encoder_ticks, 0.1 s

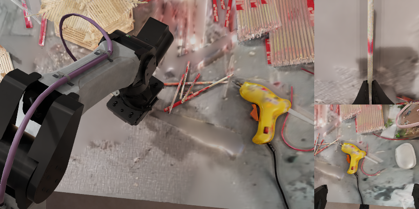R joints -14 75 90 -79 -7 -11, 273 -278 307, 45 1 -89, -2 -100 -3, 90. L joints -29 116 75 -50 1 -83, 308 60 27, -3 0 -100, 81 -59 -3, 3. Camera 9 -8 867, 35 3 -94, 2 -100 -3
1889,2899,3068,1146,1967,1926,90,1724,3370,2898,1478,2060,1107,3

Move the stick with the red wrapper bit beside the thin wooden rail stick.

1889,2899,3068,1146,1967,1926,90,1724,3361,2906,1475,2053,1102,0
